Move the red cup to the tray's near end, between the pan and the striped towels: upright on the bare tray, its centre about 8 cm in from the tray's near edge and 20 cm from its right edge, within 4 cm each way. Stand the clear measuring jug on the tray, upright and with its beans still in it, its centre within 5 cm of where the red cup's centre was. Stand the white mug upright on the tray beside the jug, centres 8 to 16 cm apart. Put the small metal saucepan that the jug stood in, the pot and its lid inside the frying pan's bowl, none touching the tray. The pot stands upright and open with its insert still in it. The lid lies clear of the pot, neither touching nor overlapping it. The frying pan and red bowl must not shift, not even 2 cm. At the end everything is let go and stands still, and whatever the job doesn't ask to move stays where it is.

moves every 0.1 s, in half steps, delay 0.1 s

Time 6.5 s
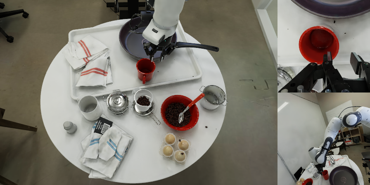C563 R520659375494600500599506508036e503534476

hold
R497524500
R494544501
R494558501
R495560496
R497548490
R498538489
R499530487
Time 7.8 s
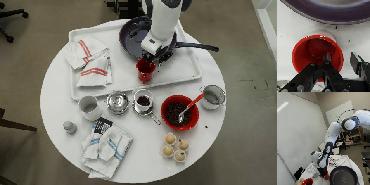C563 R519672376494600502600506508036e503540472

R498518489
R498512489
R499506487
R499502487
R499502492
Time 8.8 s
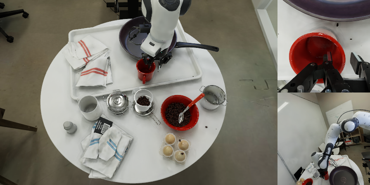C563 R519675375494600500599506508036e503542471

R499500502500500500464
R499500502500500500464
R500500503500500500467
R500500503500500500475
R500500503500500500484
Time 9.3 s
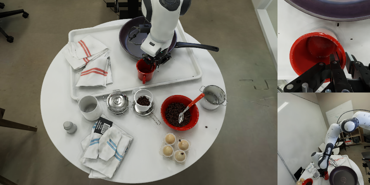C563 R519675375494600499599506509013e503542471

R500500503500500500490
R500500503500500500490
R500500503500500500490
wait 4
R500476503
R500452503
R500416503
R499384504
R499400509
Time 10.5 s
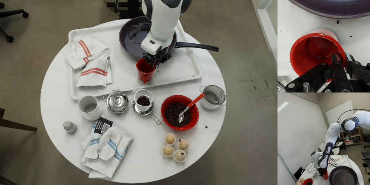C563 R519672374494600498599506509010e503541472

R500426517
R500460520506500499490
R503482520508500499490
R503490517508500499490
R503488512507500497490
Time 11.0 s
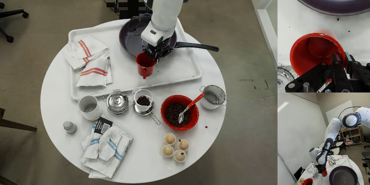C563 R519661373493600497599507508010e503534475

R504486508
R503486502
R502490501
R500494500
hold
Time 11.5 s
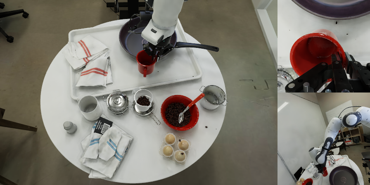C563 R519660375493600500599507508010e503533476

hold
R501504498
R501504498
R501504498
R501504498
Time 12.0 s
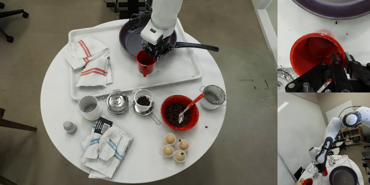C563 R519659375494600500599506508010e502533476

R501504498
R501504498
R501504498
R501504498
R501504498
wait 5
R484484515499494502490
R469470536499490502490
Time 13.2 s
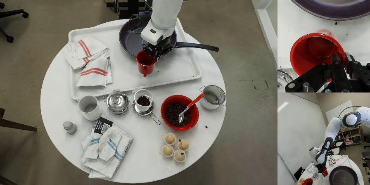C563 R519660375494600500599506509010e502533476

R461462546499488502490
R446458564497486500490
R437460580497484500490
R433464592497484500490
R449472577497488500490
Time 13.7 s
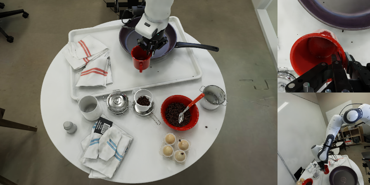C563 R513657380494600500599506515010e500528479

R451474581497486500490
R450476582497484500490
R444476590497482500490
R454478573496486502490
R450476575496486502490
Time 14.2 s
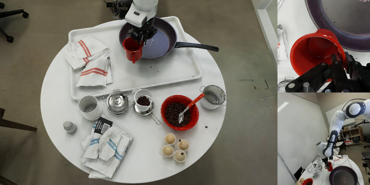C563 R503655393495600500597505523010e495519487

R450478580496484502490
R441478588496482502490
R453480572496486502490
R450480575496486502490
R449480577496484502490
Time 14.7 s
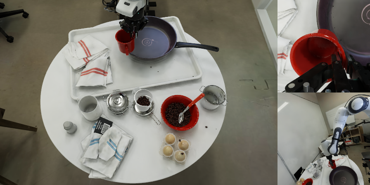C563 R494654405495600500595504531010e491512494

R443482585496482502490
R455482569495486504490
R453484572495486504491
R452486576495484504491
R443490585496482502490
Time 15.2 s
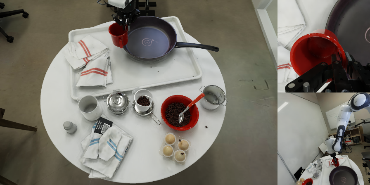C563 R486653416495600500592504538010e489508500

R455488569496486502490
R451492571496486502491
R450496572493484503490
R446504582493482503490
R457500565496488502490
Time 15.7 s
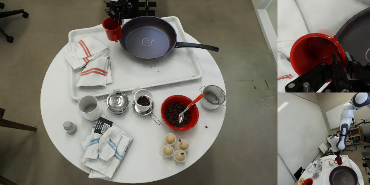C563 R477655427496600499589504546010e486505505

R456512564496486502490
R455522561495484504491
R452532566495482504491
R463526555496486502490
R475538538496490502491
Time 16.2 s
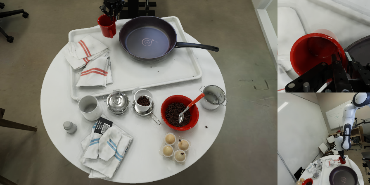C563 R469659438496600498585505552010e483505507

R484544523496490502490
R489550515496492502490
R492550511497492500490
R493544510497494500490
R495530504496494502491
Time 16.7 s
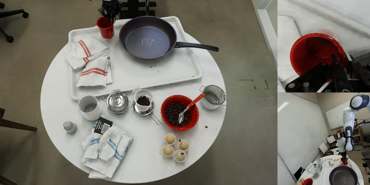C563 R466667443496600498583504556010e480507503

R494522498496496502490
R496518495496496502491
R497518493
R497520493
R496520495
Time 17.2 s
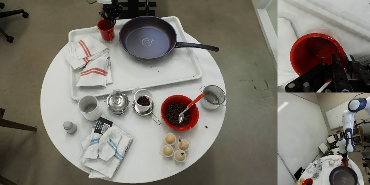C563 R466671443496600498582504556010e479510499

R496520495
R496514495
R496508495
R497504493
R498502496
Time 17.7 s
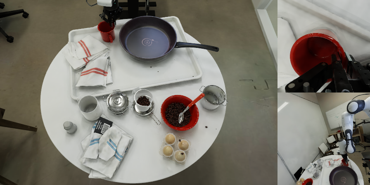C563 R465674443496600498582505557010e479512497

R498502496
hold
hold
hold
hold
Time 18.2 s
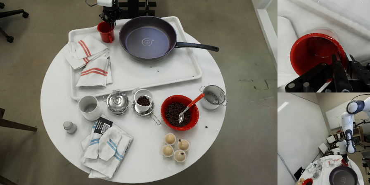C563 R465674443495600496581506558010e479513496

hold
hold
R502500501500500500523
R502500501500500500523
R502500501500500500522
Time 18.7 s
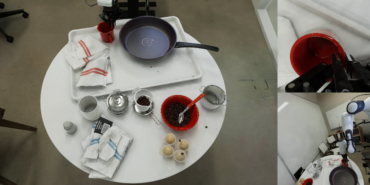C563 R465674443495600496582506557014e479513496

R500500500500500500514
R499500502500500500506
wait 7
R503460502
R506420502
R519414477
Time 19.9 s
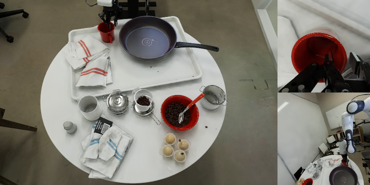C563 R465674442495600496582506557032e479512497

R529418457500500500500
R538432441500502497500
R533458455
R533474448
R534484440502504497500
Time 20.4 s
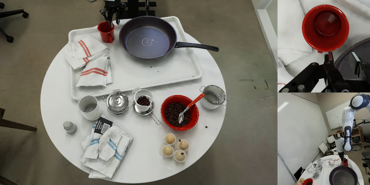C563 R470663433495600493581508558032e482507503

R538486424501506496500
R535494439502506497500
R539498432502504497500
R542502429501504496500
R546502417501504496500
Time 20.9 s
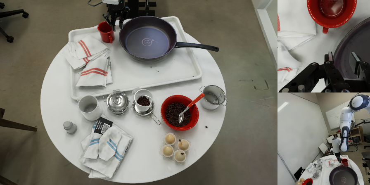C563 R475660421496599490582509557032e483509500

R535502434504504495500
R538502431504504495500
R540502425502506494500
R545502414502506494500
R539502432502504494500
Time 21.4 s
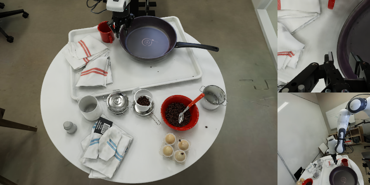C563 R481659408497599488582510556032e484513495

R542504429502504494500
R542504425502504494500
R547502415502506494500
R539502432502504494500
R543504427502504494500
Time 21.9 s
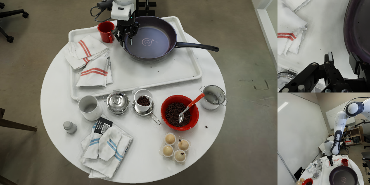C563 R487659395498599485583510555032e486517489

R544504423502504494500
R548504414502506494500
R541504431502504494500
R543504427502504494500
R544504423502504494500
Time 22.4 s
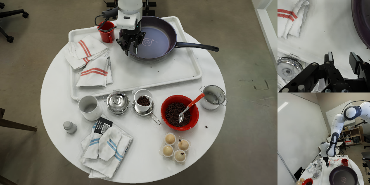C563 R493659382498598483583511554032e488523483

R549502412502504494500
R542502429502504494500
R544504426502504494500
R546504423502504494500
R549502412500506493500
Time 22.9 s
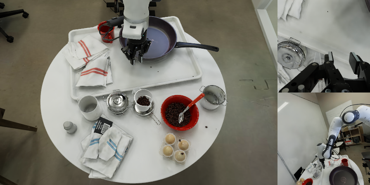C563 R499659369499598480584512553032e490530478

R542502429503504492500
R544504423503504492500
R546504420501504491500
R549502412500504493500
R544504426500504493500
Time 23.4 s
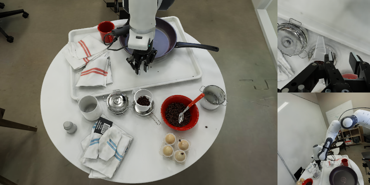C563 R505659356500598478584512552032e492539472

R541504433501504491500
R536504440503504492500
R532502446503504492500
R531500451503504492500
R529500460503502492500
